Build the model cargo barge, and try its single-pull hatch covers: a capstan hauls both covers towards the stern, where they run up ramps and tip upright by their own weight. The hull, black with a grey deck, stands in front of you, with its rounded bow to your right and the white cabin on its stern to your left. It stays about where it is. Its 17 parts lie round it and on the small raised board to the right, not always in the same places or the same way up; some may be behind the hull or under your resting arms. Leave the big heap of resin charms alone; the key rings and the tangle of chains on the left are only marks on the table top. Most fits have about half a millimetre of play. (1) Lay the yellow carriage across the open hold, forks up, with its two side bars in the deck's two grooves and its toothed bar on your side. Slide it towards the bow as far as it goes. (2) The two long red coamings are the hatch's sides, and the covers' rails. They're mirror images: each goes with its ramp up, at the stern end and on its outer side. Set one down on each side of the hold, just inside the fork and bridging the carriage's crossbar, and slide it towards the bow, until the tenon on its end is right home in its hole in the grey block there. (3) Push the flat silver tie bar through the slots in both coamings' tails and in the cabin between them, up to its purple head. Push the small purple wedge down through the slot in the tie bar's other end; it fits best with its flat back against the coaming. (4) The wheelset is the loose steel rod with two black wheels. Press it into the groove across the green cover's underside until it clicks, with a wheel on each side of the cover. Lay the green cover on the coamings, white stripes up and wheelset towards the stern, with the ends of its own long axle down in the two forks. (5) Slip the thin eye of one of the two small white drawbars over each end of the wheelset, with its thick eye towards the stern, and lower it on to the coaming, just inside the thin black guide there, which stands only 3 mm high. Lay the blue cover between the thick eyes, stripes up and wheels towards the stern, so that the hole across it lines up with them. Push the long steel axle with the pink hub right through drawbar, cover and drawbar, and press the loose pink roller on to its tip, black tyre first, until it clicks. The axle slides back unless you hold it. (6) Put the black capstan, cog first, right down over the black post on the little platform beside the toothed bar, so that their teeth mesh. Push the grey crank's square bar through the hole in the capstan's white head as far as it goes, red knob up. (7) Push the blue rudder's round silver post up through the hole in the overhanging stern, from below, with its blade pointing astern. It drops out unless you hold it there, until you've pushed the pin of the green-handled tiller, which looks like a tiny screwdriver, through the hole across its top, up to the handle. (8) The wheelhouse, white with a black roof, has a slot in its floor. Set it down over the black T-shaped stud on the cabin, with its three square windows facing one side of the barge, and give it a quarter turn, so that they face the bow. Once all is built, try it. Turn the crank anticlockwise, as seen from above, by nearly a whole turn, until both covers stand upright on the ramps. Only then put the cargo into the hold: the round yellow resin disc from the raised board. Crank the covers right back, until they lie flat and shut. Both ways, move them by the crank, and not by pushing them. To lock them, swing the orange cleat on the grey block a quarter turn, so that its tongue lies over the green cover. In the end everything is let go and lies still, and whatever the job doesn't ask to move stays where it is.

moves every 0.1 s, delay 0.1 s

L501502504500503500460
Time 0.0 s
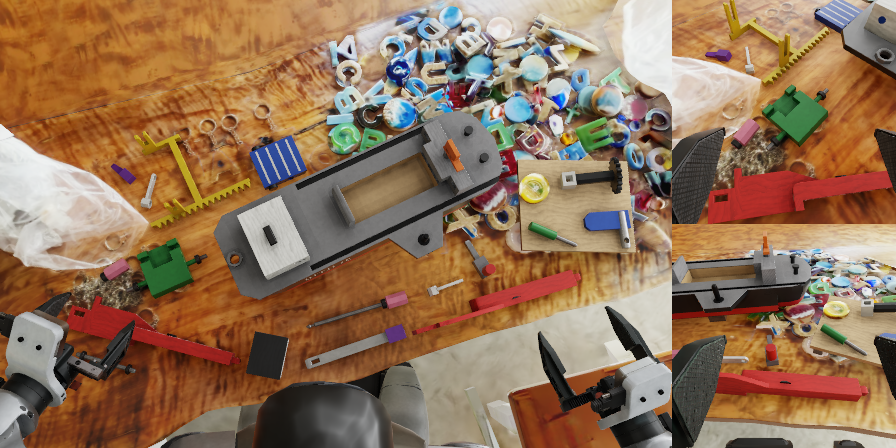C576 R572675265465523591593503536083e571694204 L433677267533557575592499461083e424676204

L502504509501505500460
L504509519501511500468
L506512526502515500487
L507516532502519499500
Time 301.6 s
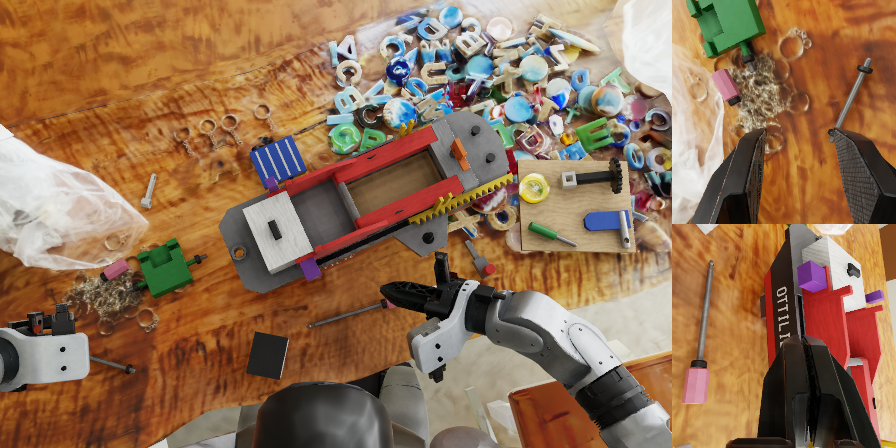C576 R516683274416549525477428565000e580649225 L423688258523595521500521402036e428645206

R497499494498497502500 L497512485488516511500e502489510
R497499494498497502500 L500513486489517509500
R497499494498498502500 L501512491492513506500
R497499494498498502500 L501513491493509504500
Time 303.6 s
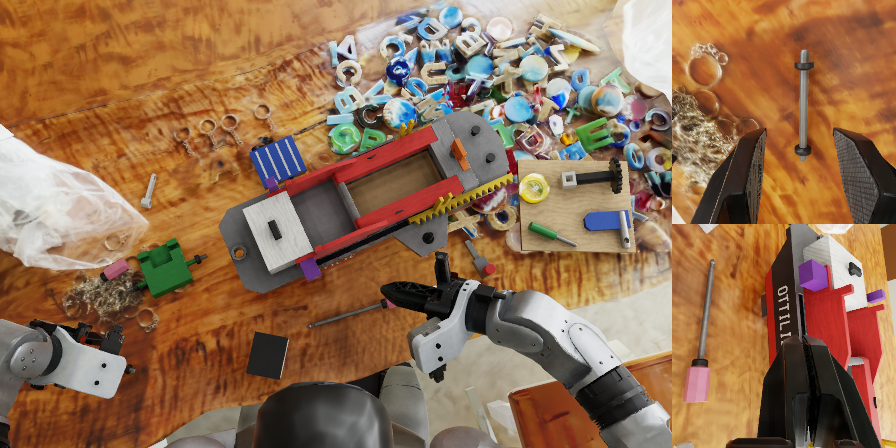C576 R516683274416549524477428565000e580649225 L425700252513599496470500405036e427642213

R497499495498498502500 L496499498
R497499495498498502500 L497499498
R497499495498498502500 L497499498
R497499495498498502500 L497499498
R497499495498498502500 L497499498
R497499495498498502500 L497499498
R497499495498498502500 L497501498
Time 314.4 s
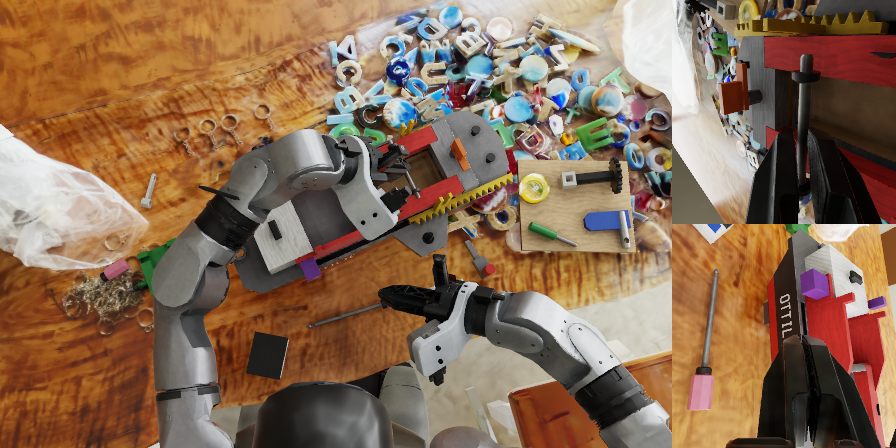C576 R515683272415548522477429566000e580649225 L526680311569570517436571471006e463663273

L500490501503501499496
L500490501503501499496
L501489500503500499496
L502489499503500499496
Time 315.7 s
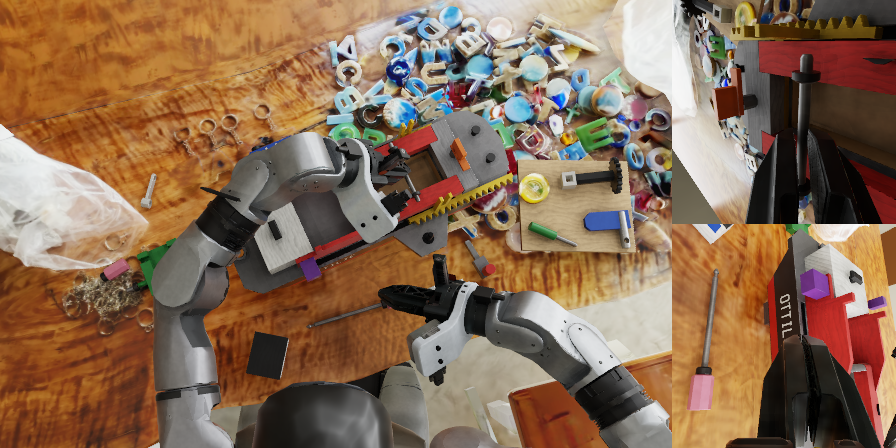C576 R515683272415548522477429566000e580649225 L526682310569570517435571471006e463664273

L501497500503501499496
L500495500503501499496
L501493500503501499496
L501491500503501499496
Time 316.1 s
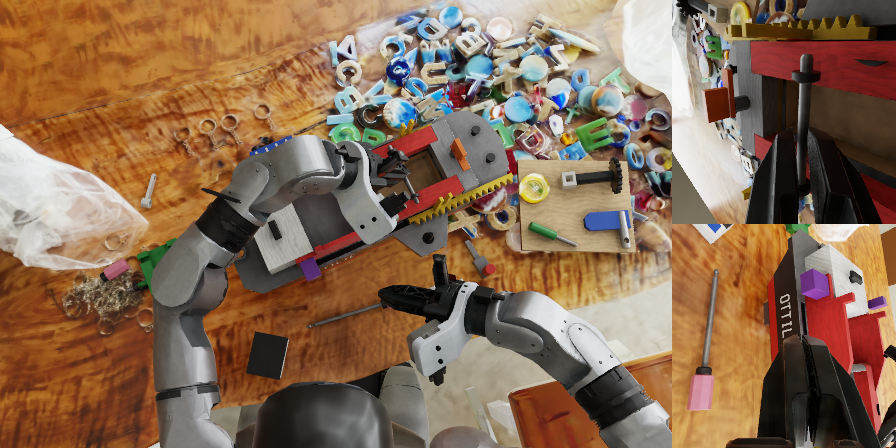C576 R515683272415548522477429566000e580649225 L526684310570570516436571471006e463665273

L501491500503501499496
L500491500503501499496
L501491500503501499496
L500491501503500499496
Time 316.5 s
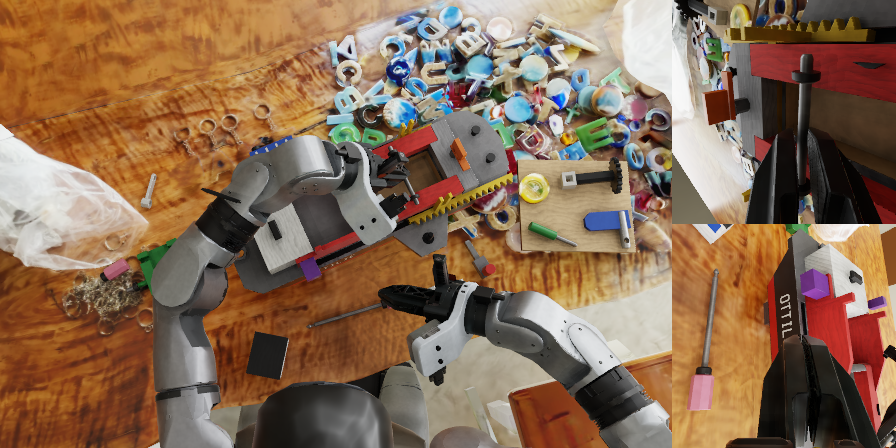C576 R515683272415548522477429566000e580649225 L526684310570570516435571472006e463665273

L501491501503500499496
L500491501503500499496
L501491501503501499496
L501491501503501499496
L501491501503500499496
L501490501503500499496
L501490500503500499496
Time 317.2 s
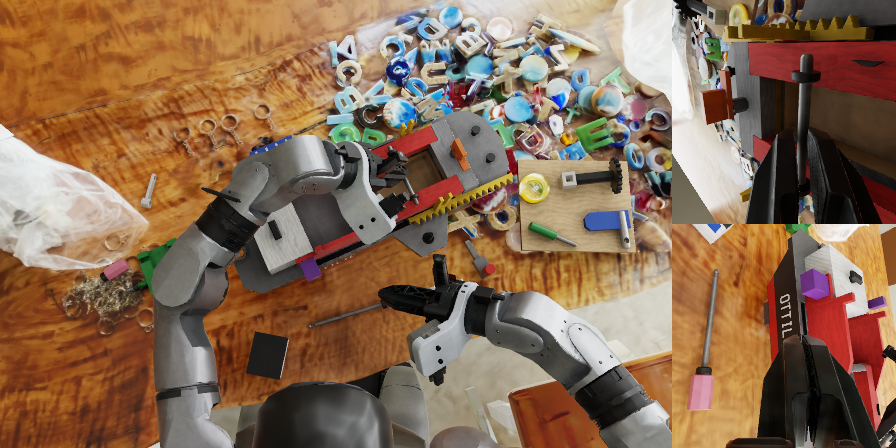C576 R515683272415548522477429566000e580649225 L526684310570570516435571472006e463665273

L501490500503501499496
L501490500503501499496
L501491501504500499496
L501492501504499500496
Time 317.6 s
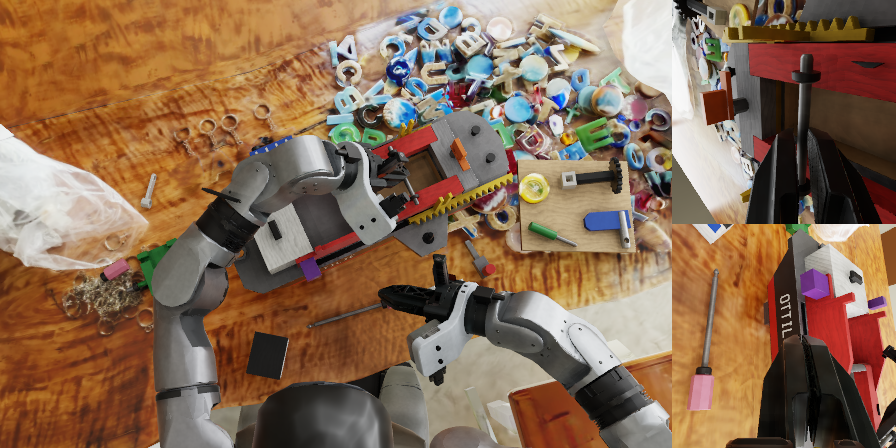C576 R515683272415548522477429566000e580649225 L526684310570570516435571471006e463665273

L501493501504499500496
L501493501504500499496
L500494501503500499496
L500494501503500499496
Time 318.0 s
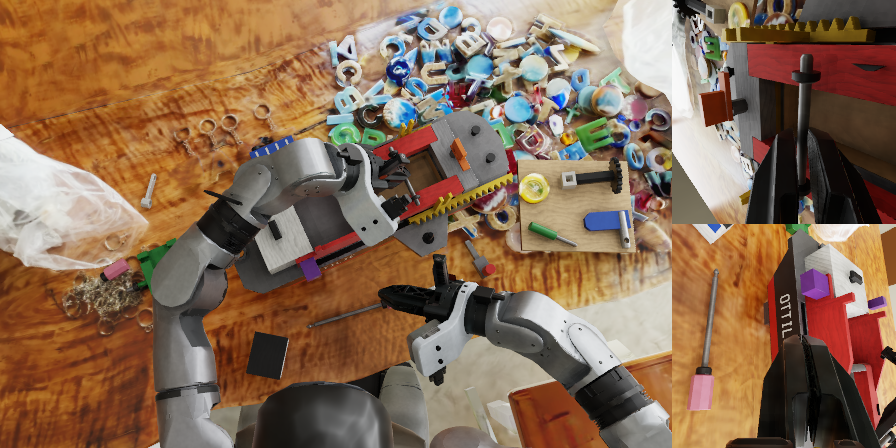C576 R515683272415548522477429566000e580649225 L526685310569570517436571471006e462665273

L500493501503500499496
L500492501504500499496
L500491501504500499496
L500491501503501500496
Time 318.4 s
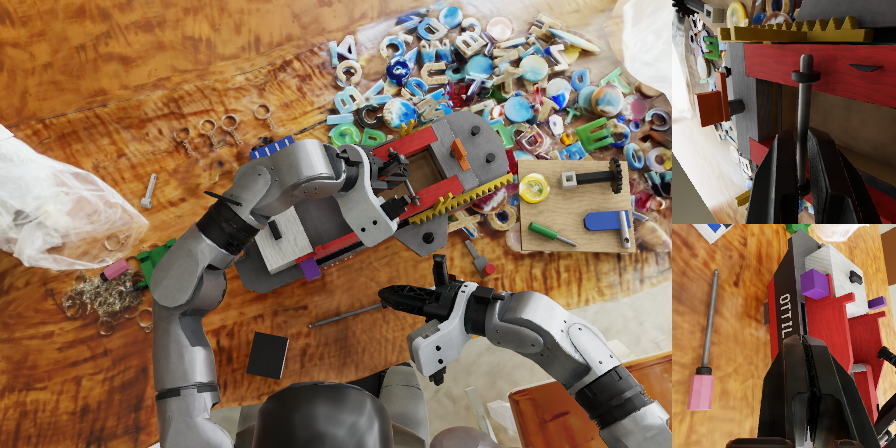C576 R515683272415548522477429566000e580649225 L526685310570570517436571472006e462666273

L501491501503501500496
L501491501
L501490500503500499496
L501490500503500499496
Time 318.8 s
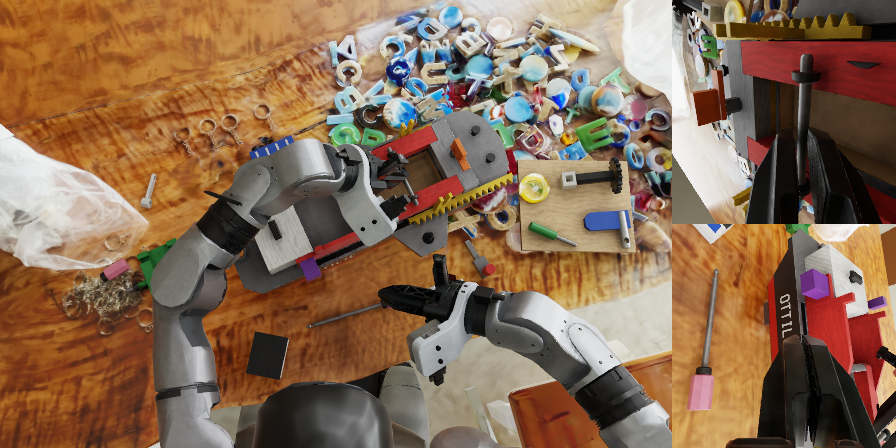C576 R515683272415548522477429566000e580649225 L526686310569570517436571471006e462666273

L501489500504501499496
L500490501503501499496
L500490501503501499496
L500490501503500499496
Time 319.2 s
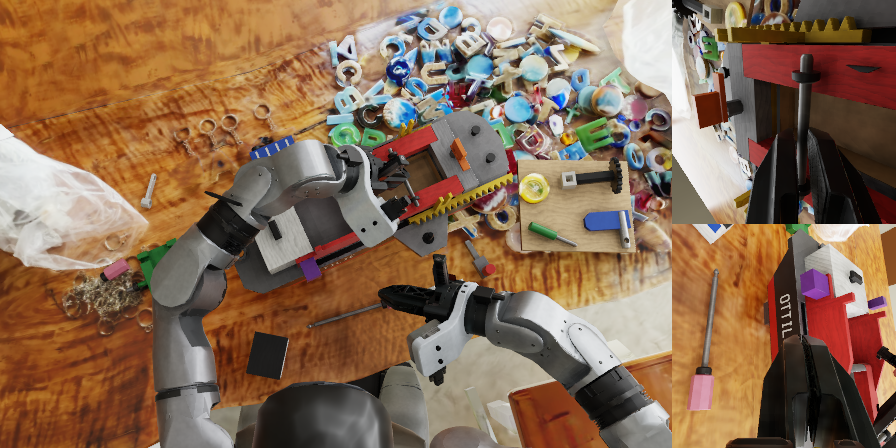C576 R515683272415548522477429566000e580649225 L526686310569570517435571471006e462666273

L501490500503500499496
L501490500503500499496
L501490501503500499496
L501490501503501499496
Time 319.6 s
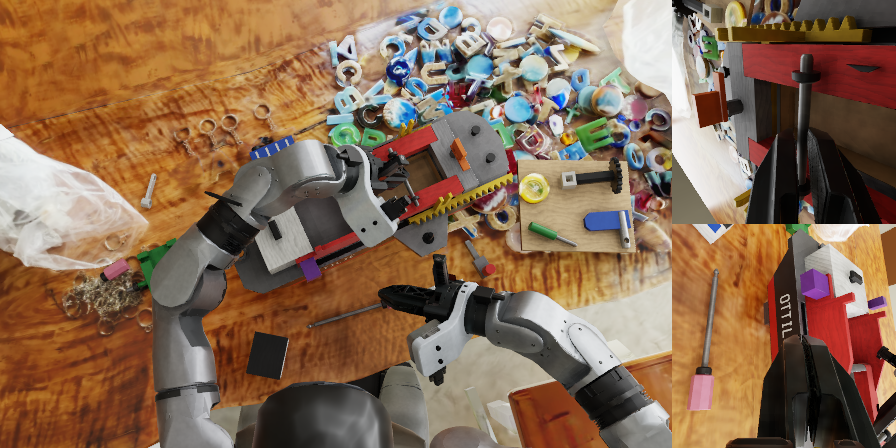C576 R515683272415548522477429566000e580649225 L526685310569570517436571471006e462666273

L501490501503501499496
L501490501503500499496
L501489500503500499496
L501489500503501499496
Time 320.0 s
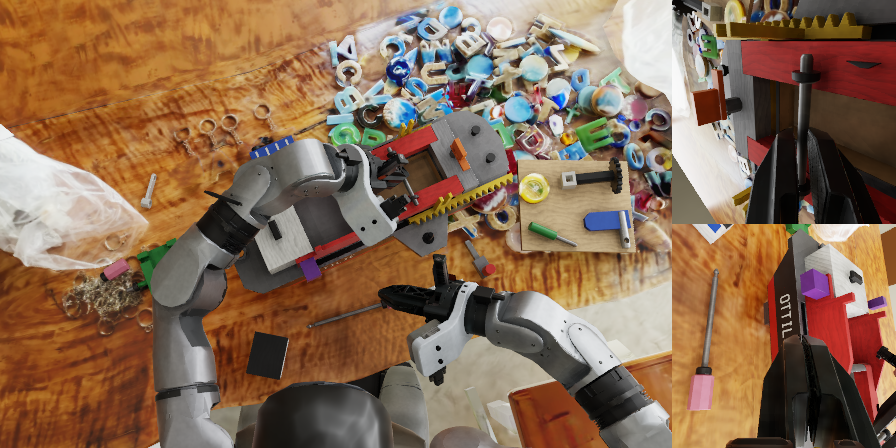C576 R515683272415548522477429566000e580649225 L526686310569570517436571471006e462666273

L501489500503501499496
L500489501503500499496
L501489500503500499496
L501489500503501499496
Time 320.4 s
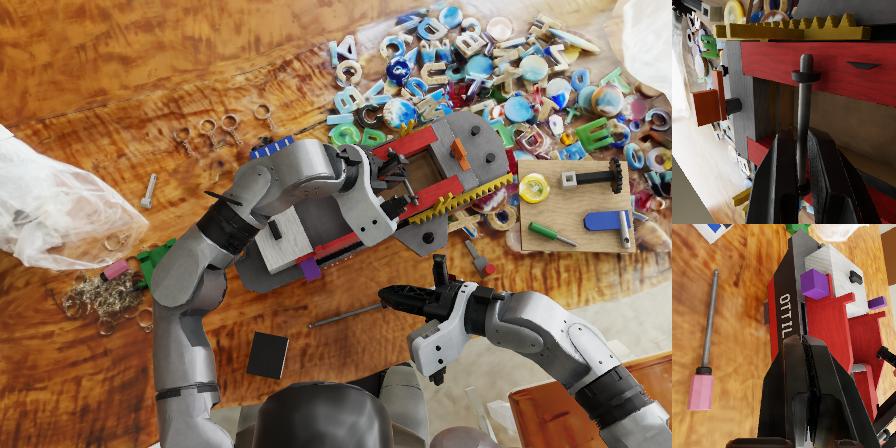C576 R515683272415548522477429566000e580649225 L526686310569570517435571471006e462666273

L501489500503501499496
L501489501503500499496
L501489501503500498496
L501489500503501498496
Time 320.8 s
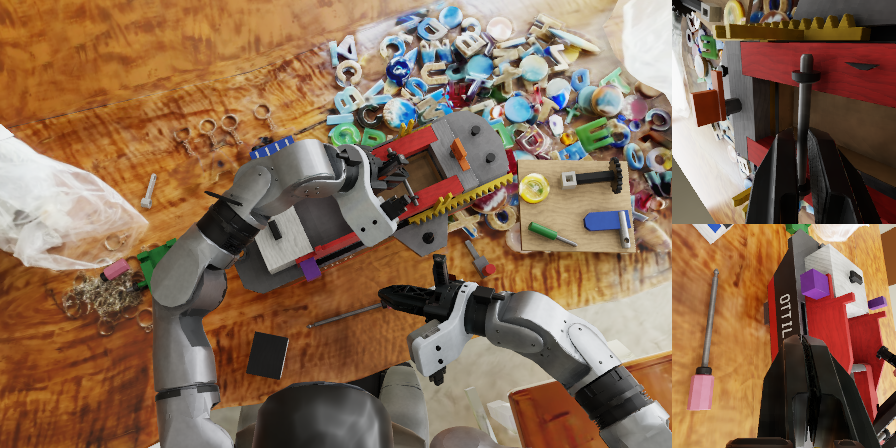C576 R515683272415548522477429566000e580649225 L526686310569570517435570471006e462666273

L501489500504501499496
L501489500503501499496
L501489501503500499496
L501489501503500499496
L501489501503500499496
L501489500504501499496
L501489501504501498496
L500491501503501498496
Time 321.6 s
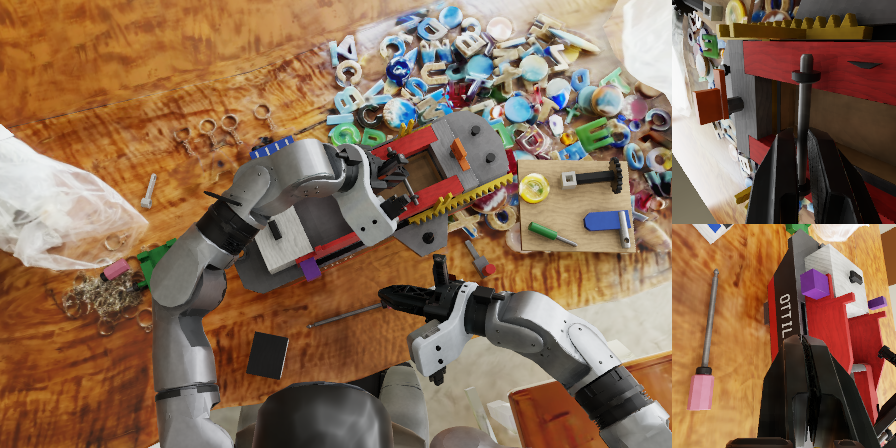C576 R515683272415548522477429566000e580649225 L526685310569570518436571471006e462666273

L500491502503501498496
L499492502
L500493502
L500493501
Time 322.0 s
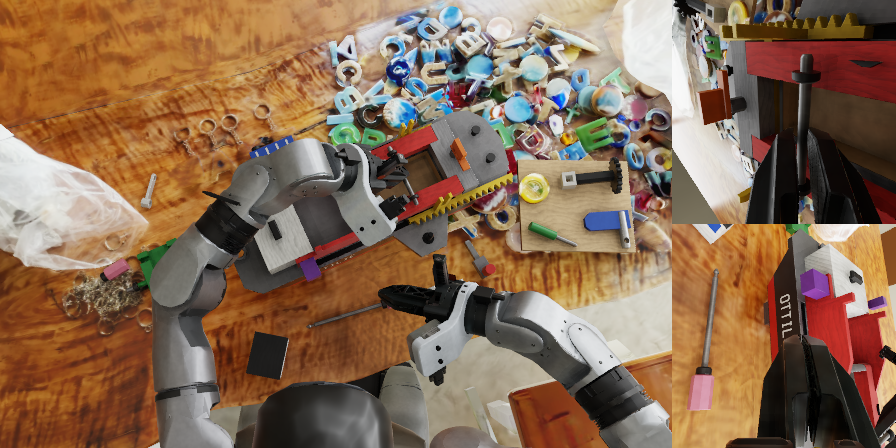C576 R515683272415548522477429566000e580649225 L526685310570569517436572472006e462666273

L500493501
L500493501
L500493501
L500493501
L501494501
L501494500
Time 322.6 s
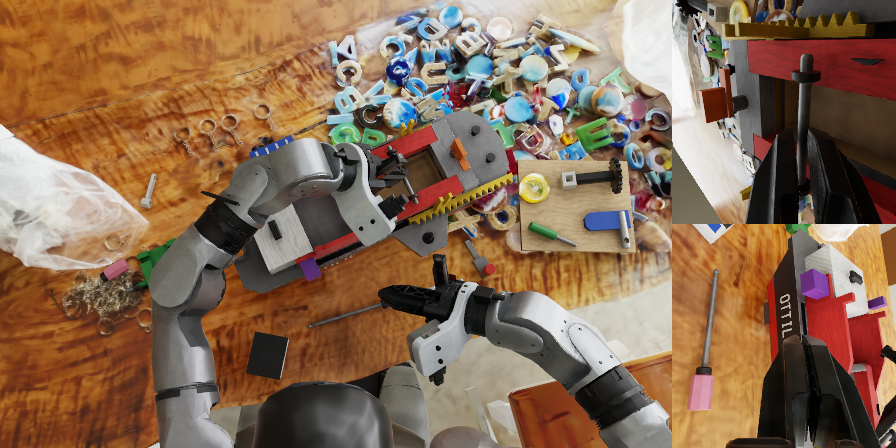C576 R515683272415548522477429566000e580649225 L526684310570569518436572472006e462666273

L501494501
L501494501
L501495500
L501495500
L501495500
L501495501
L500495501
L500495501
L500496501501499500496
L500498501500499500496
L501500501
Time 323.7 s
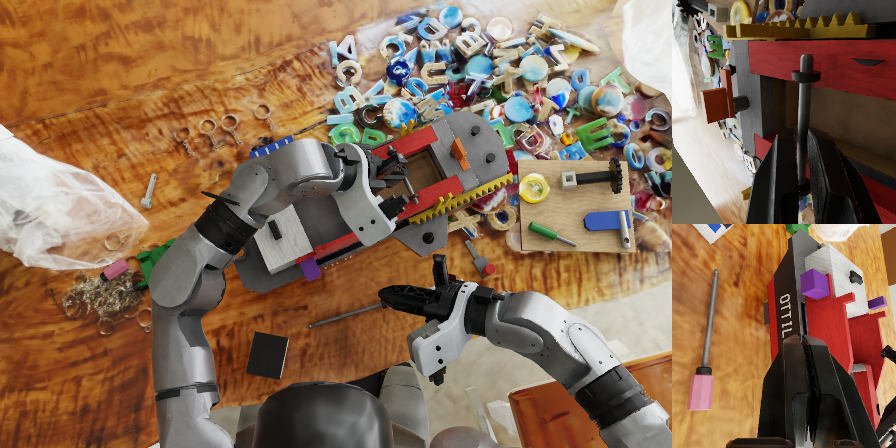C576 R515683272415548522477429566000e580649225 L526684310570569518436572472006e462666273

L500501501499500501496
hold
hold
L501498500
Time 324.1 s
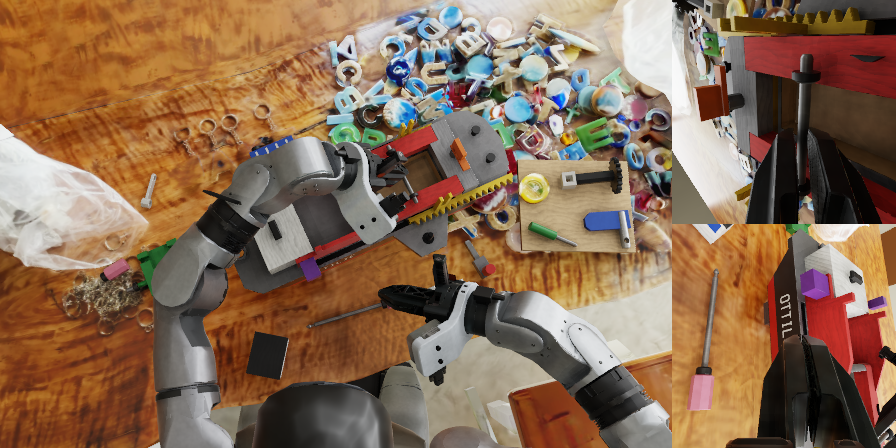C576 R515683272415548522477429566000e580649225 L526685311569570518436571471006e463666273

L501497499
L501497499
L501497499
L501497499
L501497499
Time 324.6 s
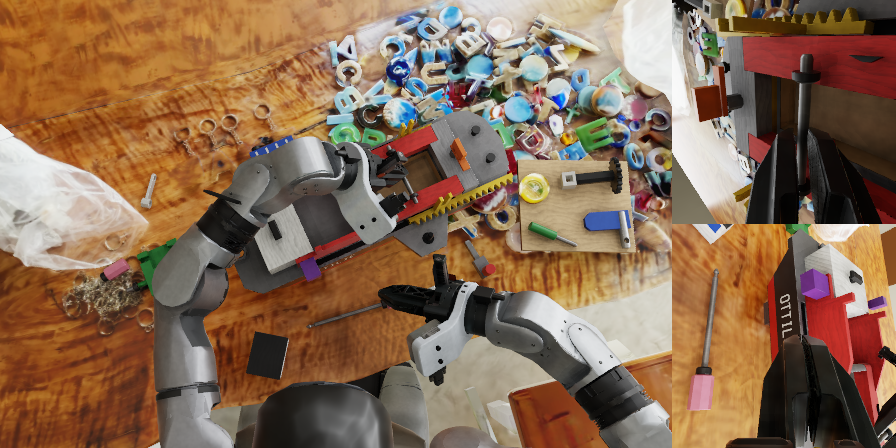C576 R515683272415548522477429566000e580649225 L526685311569570517436571471006e463666273

L501497500
L500497500
L500497500
L500498500
L500498500
L500498500
L500498500
L500498500
L500500500
L500503500
L500503500
L499502500
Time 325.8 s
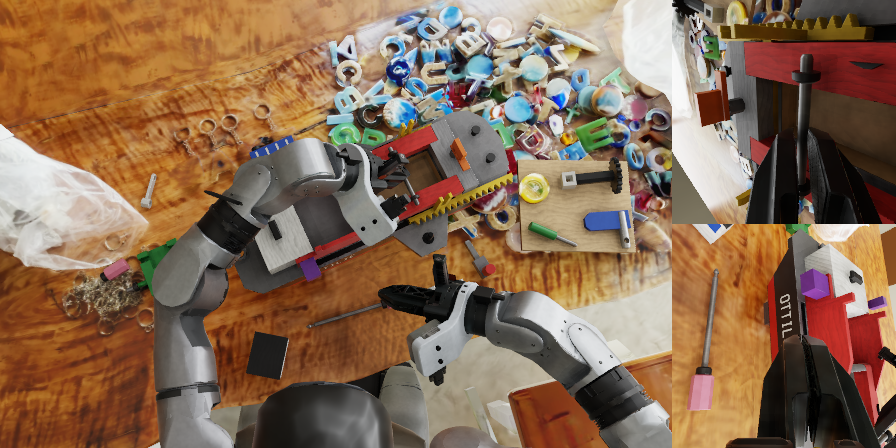C576 R515683272415548522477429566000e580649225 L526686310570570517436571471006e463666273

L499501501500500501521
L499501501500500501521
L499501501500499500515
hold
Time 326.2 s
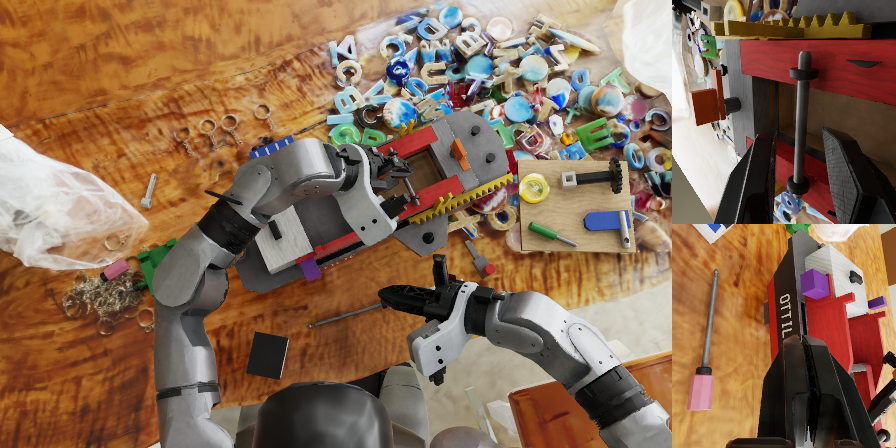C576 R515683272415548522477429566000e580649225 L526686310569570517436571471025e463666273

hold
hold
hold
L498499501
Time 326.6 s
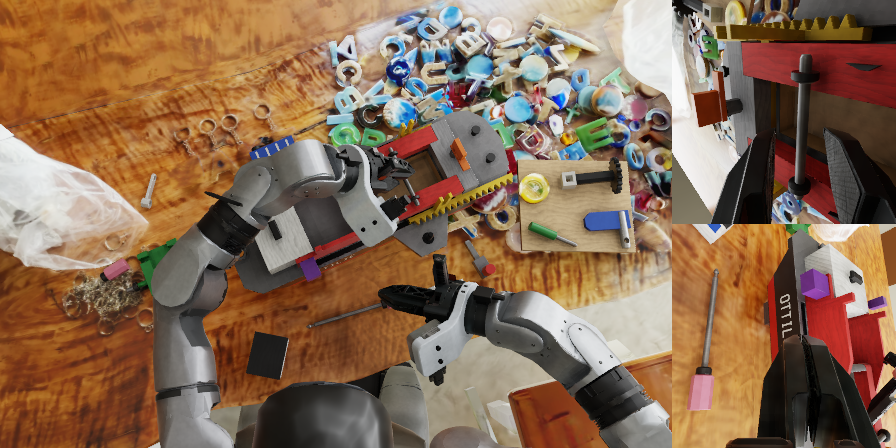C576 R515683272415548522477429566000e580649225 L526686310569570517436571471025e462666273

L497497500
L494493499
L492489497
L487482497500500500540
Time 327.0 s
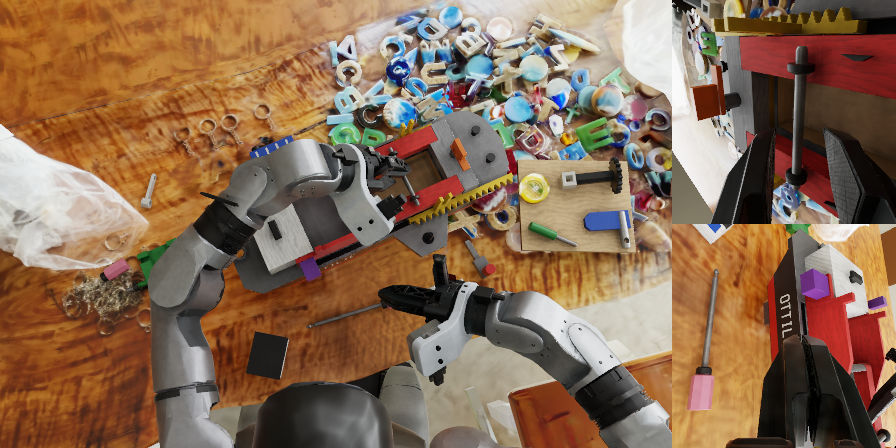C576 R515683272415548522477429566000e580649225 L524685310569570518436571471025e460665273

L483477496501499500540
L474468500505496501540
L468462502509493501524
L461459504513490502512
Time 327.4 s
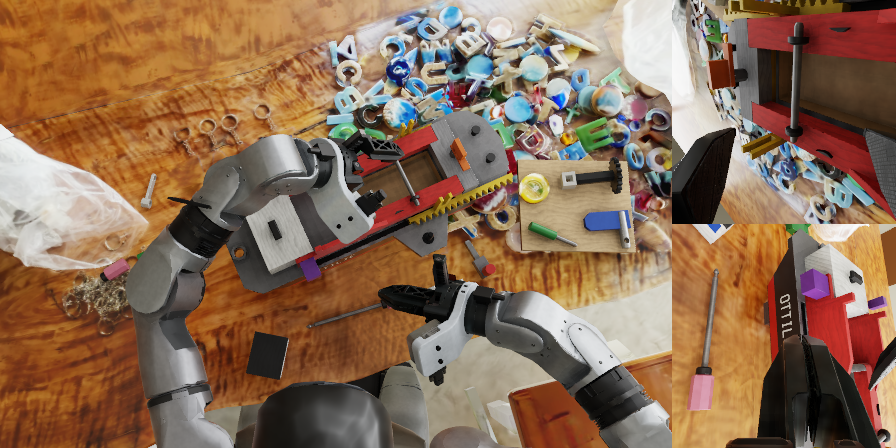C576 R515683272415548522477429566000e580649225 L515675311566570526436571471080e454662271

L456460504515488504500
L459469501513489506500
L459478500512489507500
L465486499509491507500
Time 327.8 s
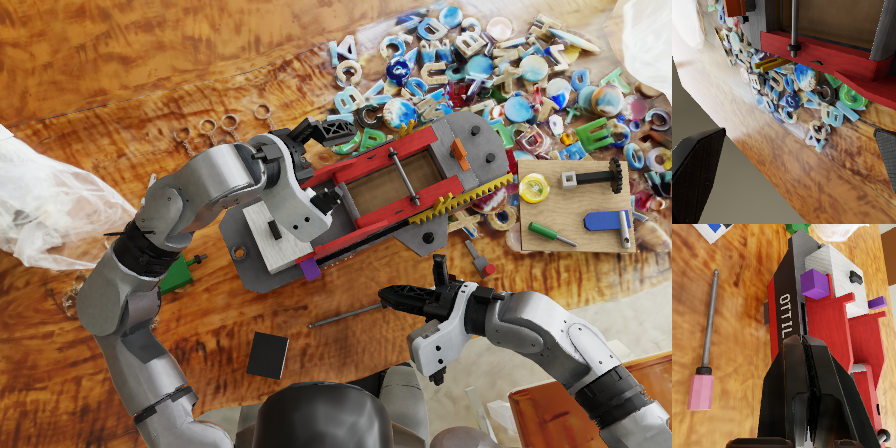C576 R515683272415548522477429566000e580649225 L499664312557569545436571473082e444658266

L463494498508492509500
L462503497505492511500
L463507496505493511500
L465511495503494512500e482495480
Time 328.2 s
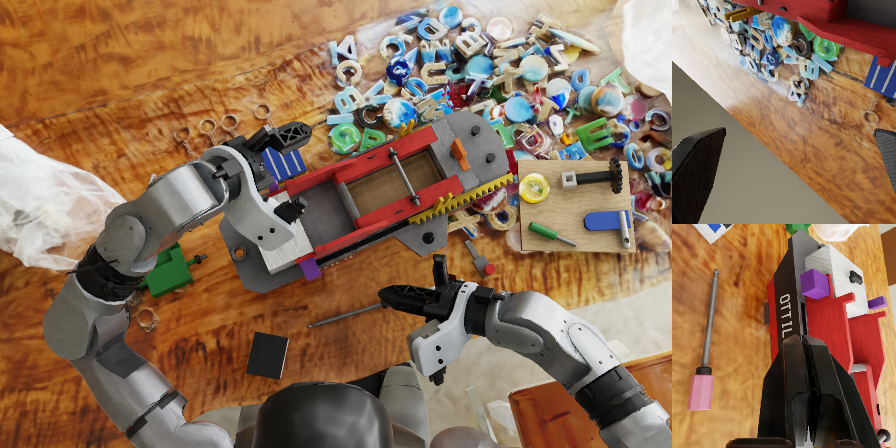C576 R515683272415548522477429566000e580649225 L486663311544570556430566472082e437656260

L465516493501494514500e483495480
L466519493499495514500
L469523490496497514500
L467526490495496515500
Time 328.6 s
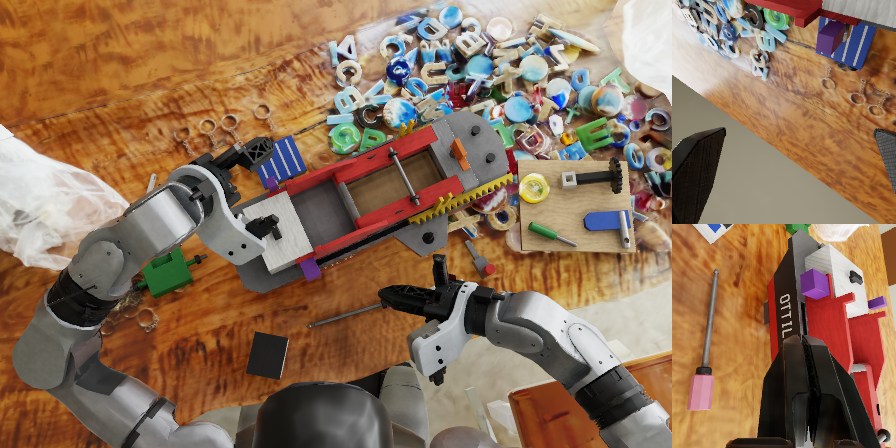C576 R515683272415548522477429566000e580649225 L474668308529576559422554469082e431655253

L469525489495496514500
L469526487493497514500
L469526485492498514500
L471526485491498513500
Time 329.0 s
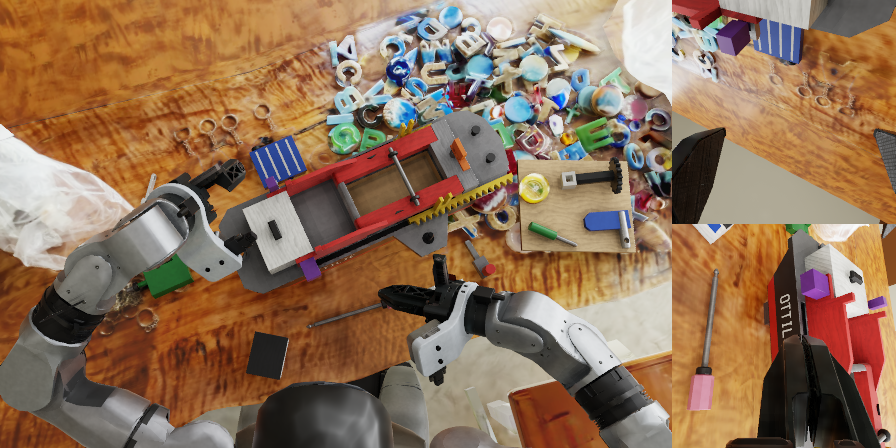C576 R515683272415548522477429566000e580649225 L464676303514583554416538462082e428656248

L472525482490499512500
L473526479489499512500
L473524479488499511500
L476524476487501509500
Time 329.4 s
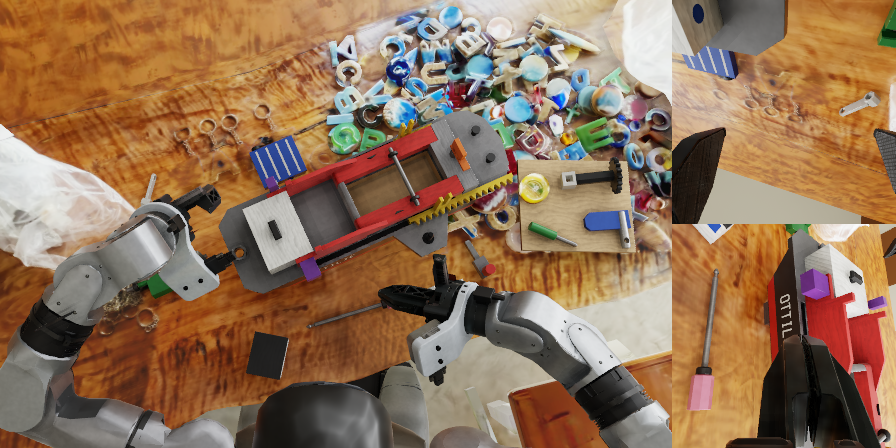C576 R515683272415548522477429566000e580649225 L454684297500589545412521458082e426655243

L477524475486502508500
L478522475487501507500
L486515483491501505500
L489514486492501504500
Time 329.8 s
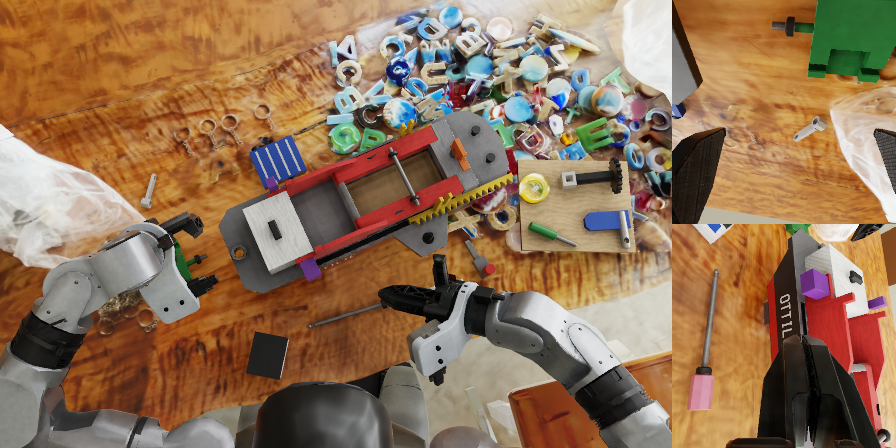C576 R515683272415548522477429566000e580649225 L448690289493594533410508458082e424655239

L491515487492501503500
L490515487492500502500
L491513489494500502500
L493511491495500501500
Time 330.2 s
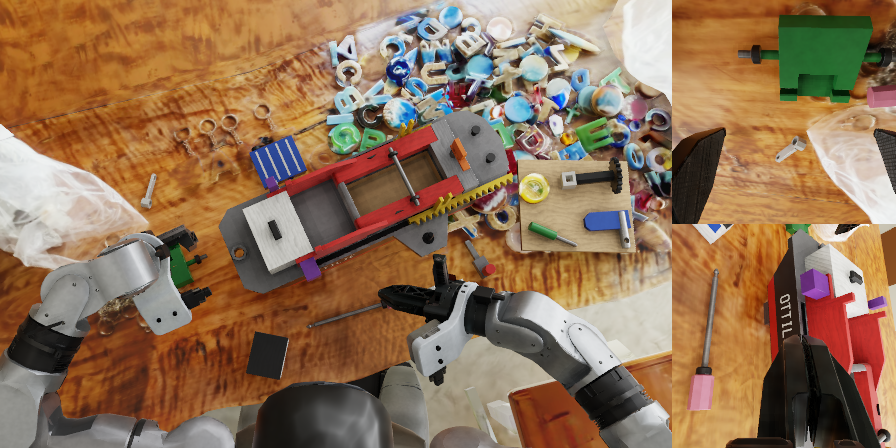C576 R515683272415548522477429566000e580649225 L445694286491596526409503459082e424655238

L494509494496500501500
L495508496497499501500
L495508498
L495509498
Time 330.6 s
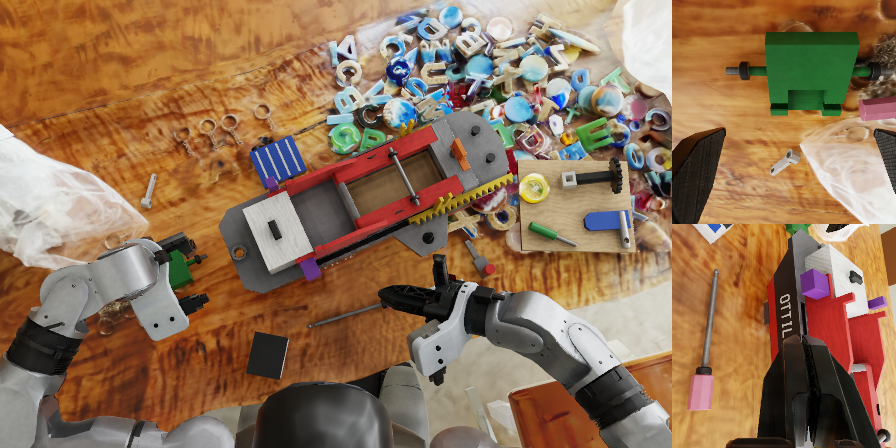C576 R515683272415548522477429566000e580649225 L444696284491597524408501460082e424655237

L495510498498499501500
L495508498
L496506499
L497505499
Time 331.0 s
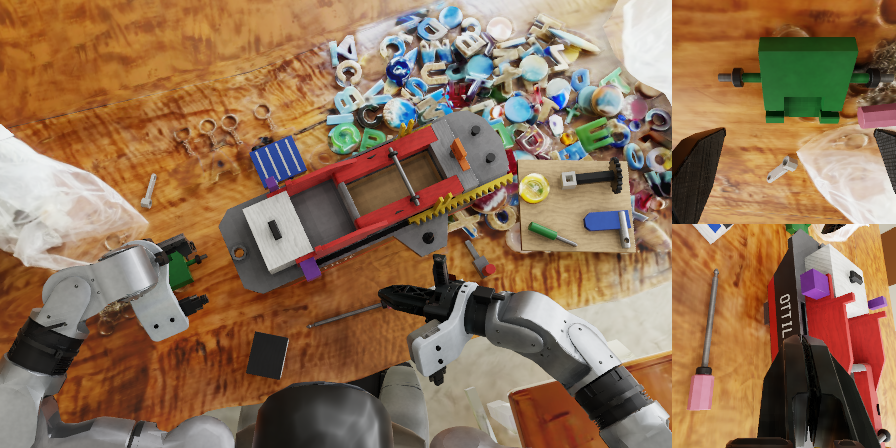C576 R515683272415548522477429566000e580649225 L444698284491597523408501460082e424655237

L497505499
L497504498
L497503499
L497503499
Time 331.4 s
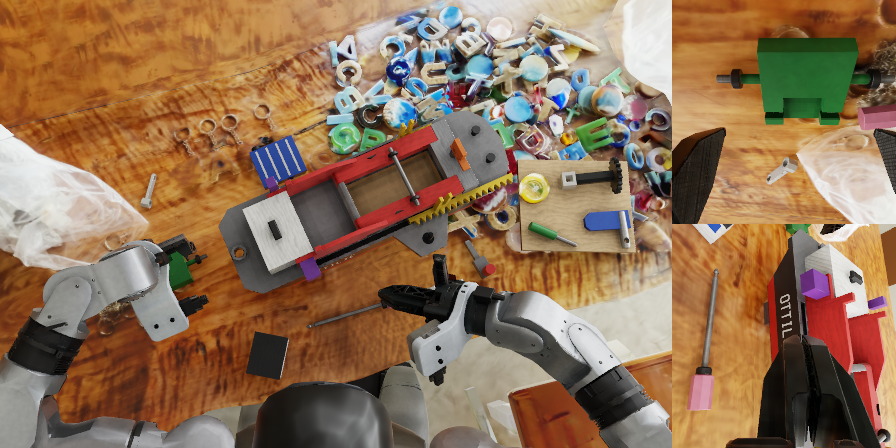C576 R515683272415548522477429566000e580649225 L444698284491597523408501460082e424655237

L497503499
L497503499
L497503499
L497503499
L497503499
L497502499
L498501500
hold
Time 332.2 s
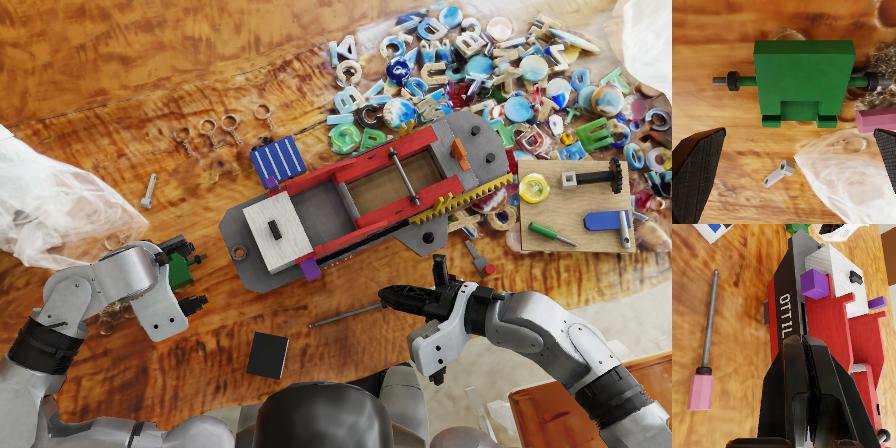C576 R515683272415548522477429566000e580649225 L443699284490597522409500459082e424655237

hold
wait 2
L499503500
L499506500
L499511501
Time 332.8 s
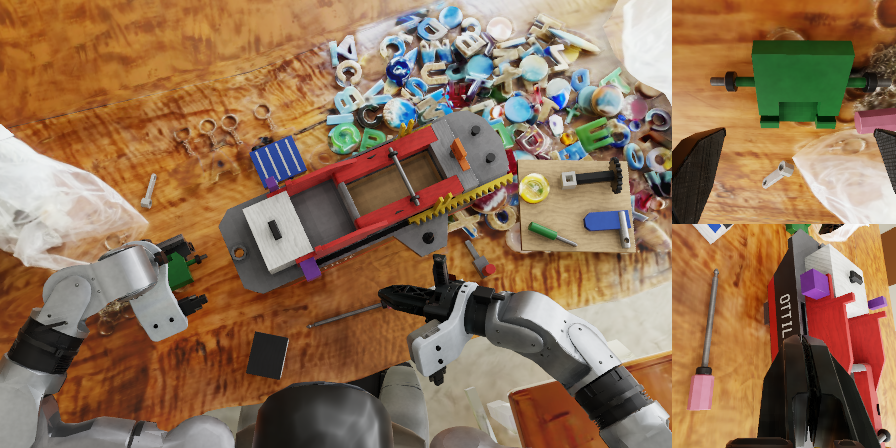C576 R515683272415548522477429566000e580649225 L443700284490597522409500459082e424656237

L499515502
L500511501
L500510501
L500509502
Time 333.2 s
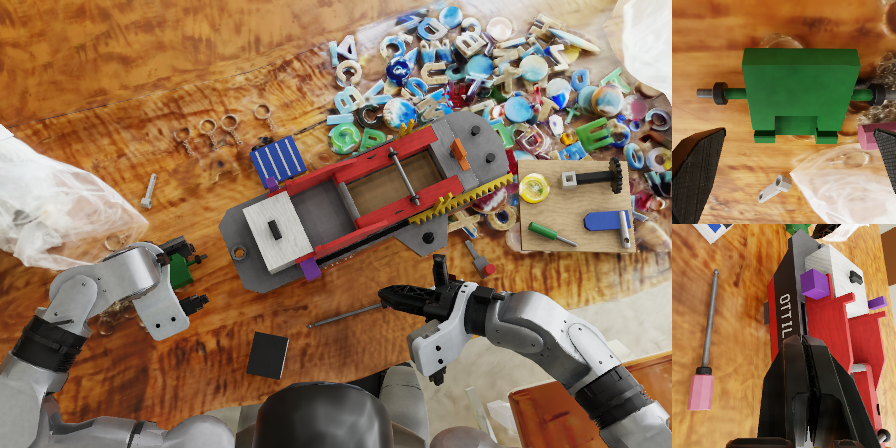C576 R515683272415548522477429566000e580649225 L443704284490597522409500458082e424656237

L500511502
L500508501
L500506501
L500506501
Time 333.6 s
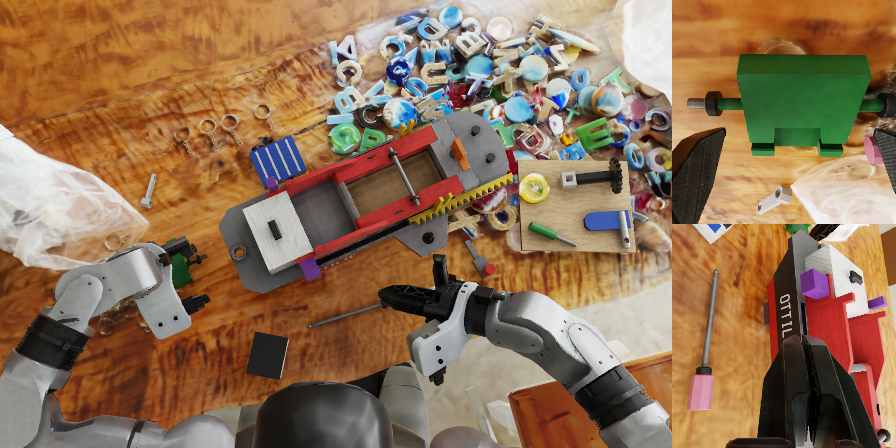C576 R515683272415548522477429566000e580649225 L442707285490597522409500458082e424657238

L500506501
L501506500
L501505500
L501504500
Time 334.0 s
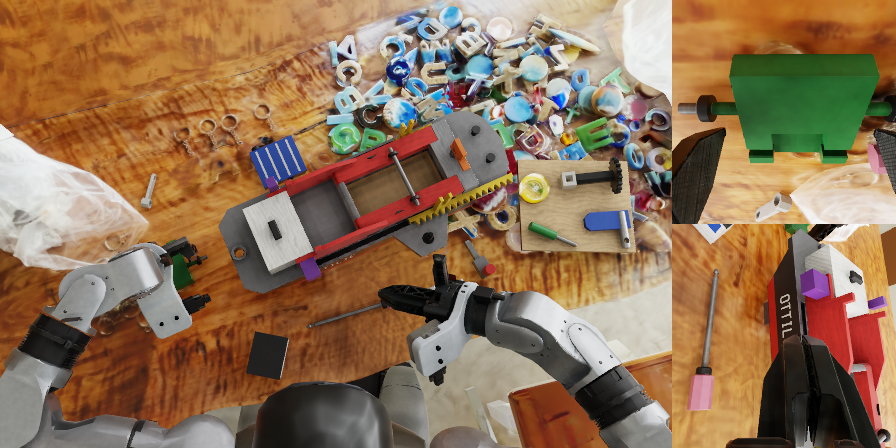C576 R515683272415548522477429566000e580649225 L442709285490597522409500458082e424657238

L501502500
hold
hold
hold
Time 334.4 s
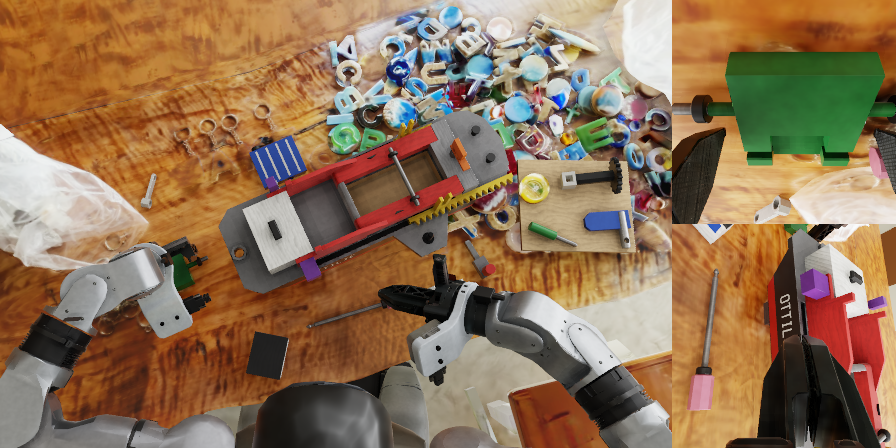C576 R515683272415548522477429566000e580649225 L442710285490597522409500458082e424657238

hold
L501500500500500500460
L501500500500500500460
L501500500500500500460
L500500500500500500460
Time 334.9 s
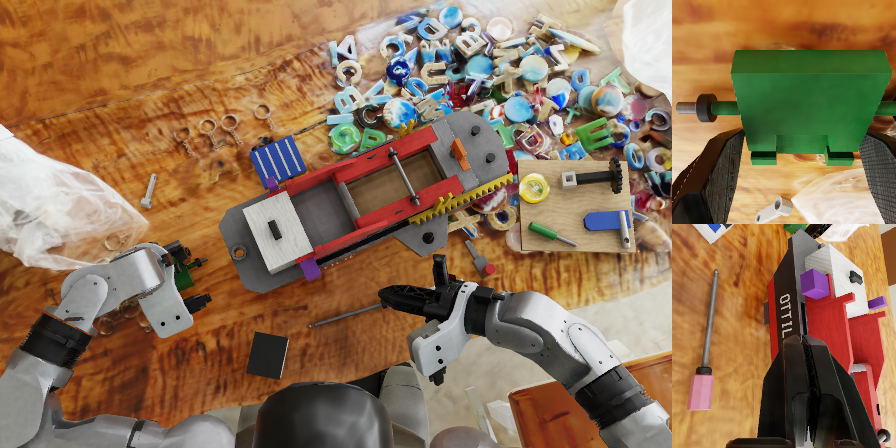C576 R515683272415548522477429566000e580649225 L442710285490597522409500458060e424657238

L500500500500500500460
L500500500500500500460
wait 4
L500497500
L500493500
L501483501501501499490
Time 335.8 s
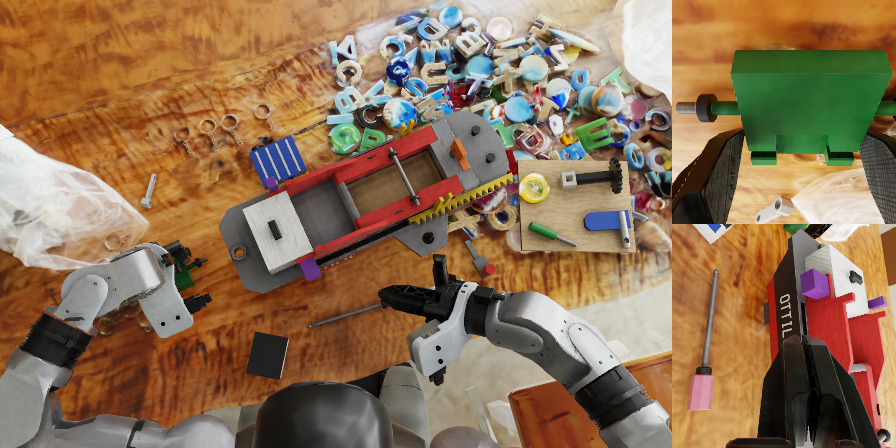C576 R515683272415548522477429566000e580649225 L442709285490597522409500459060e424657238

L502474503
L504463511504502496490
L506458517505504494490
L513452524508508491490
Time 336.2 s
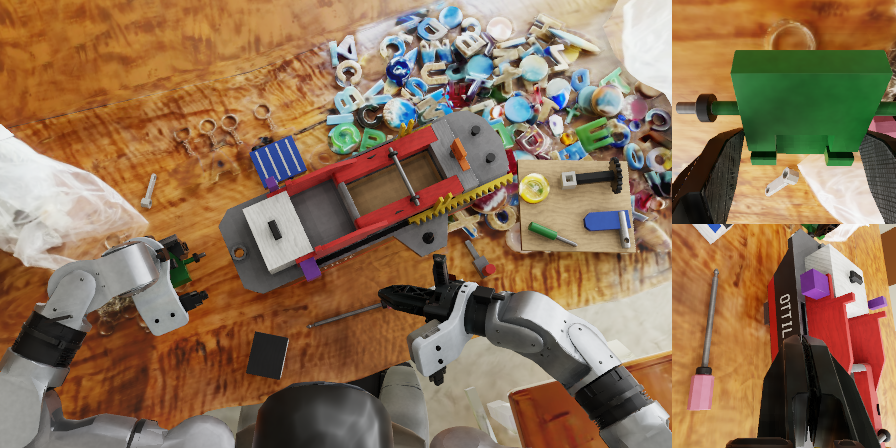C576 R515683272415548522477429566000e580649225 L444699288493597525408503462060e424656240

L518450526510511489490
L522450524511512488490
L525453520511513487490
L528457514512513486490
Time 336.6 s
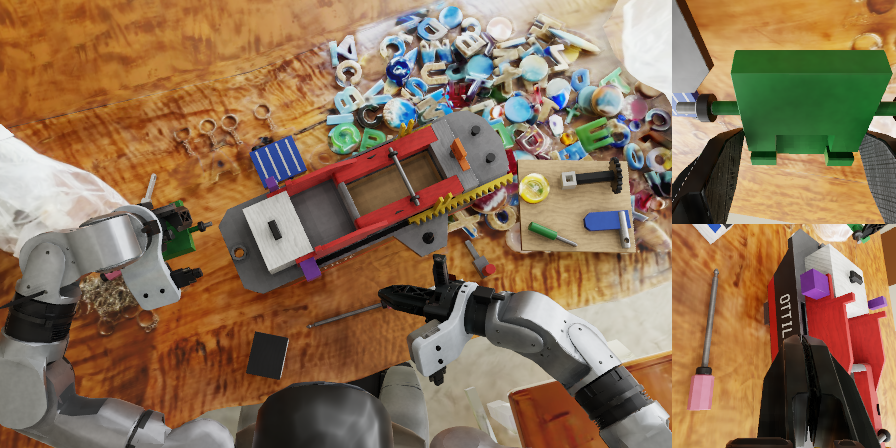C576 R515683272415548522477429566000e580649225 L451683296508593536404518477060e427656246

L529461511512513486490
L531465505512513486490
L535468502512514485490e503490500
L536473496512513486490e499492494
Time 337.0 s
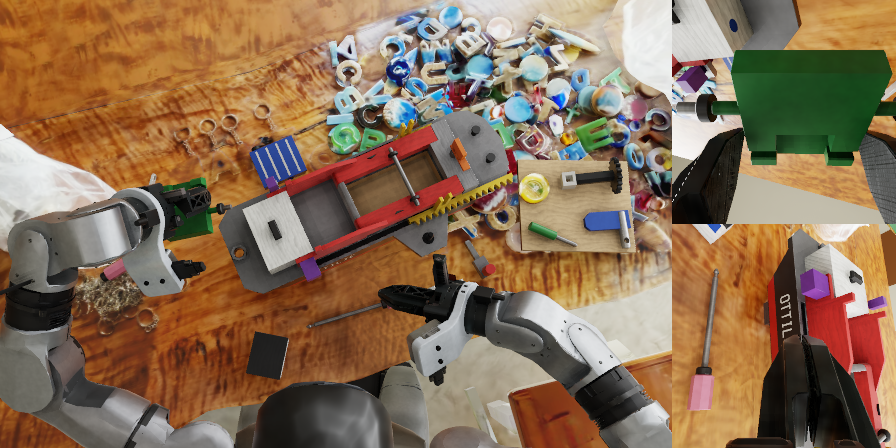C576 R515683272415548522477429566000e580649225 L461671299529584545407535495060e428654249

L537480492512513487490
L538489486511513488490
L539488484512513487490
L528490488509509491490
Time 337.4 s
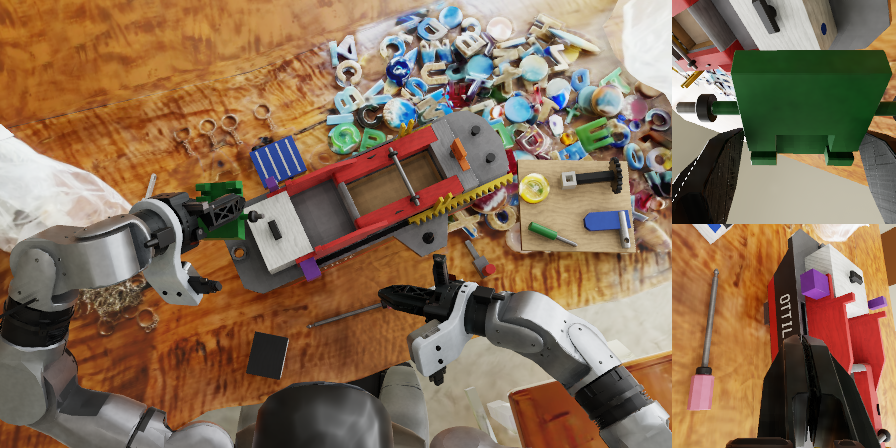C576 R515683272415548522477429566000e580649225 L473667295548573549413548514060e427653246

L524494488507507492490
L520497488506505493490
L518499488506505494490
L517498490506505495490
